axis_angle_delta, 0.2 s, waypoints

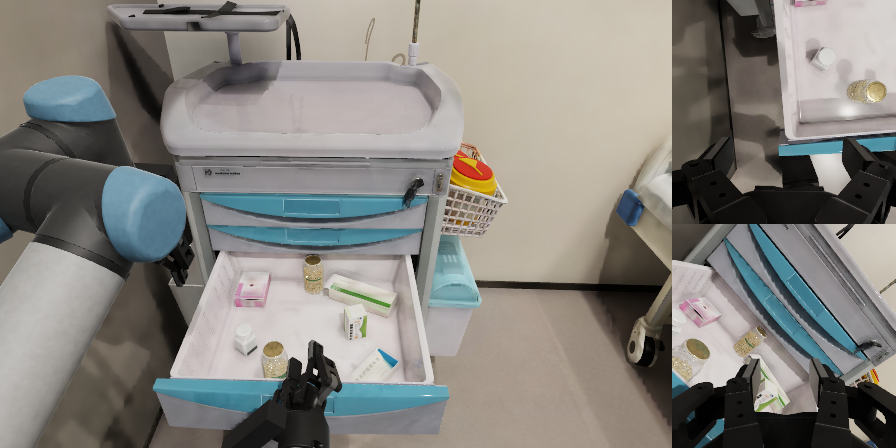R 291 46 755, 100 4 -8, 9 -66 75, 40. L 367 282 844, 14 -1 -99, -9 -100 0, 85. Camera -104 -12 1270, 83 3 -56, 3 -100 0

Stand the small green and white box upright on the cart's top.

right position: 1.1 -0.8 0.9; rotation: 0.55 0.74 -0.39 8.6; gripper: 4.0
left position: 0.0 0.0 0.0; rotation: -0.13 0.51 -0.85 0.1
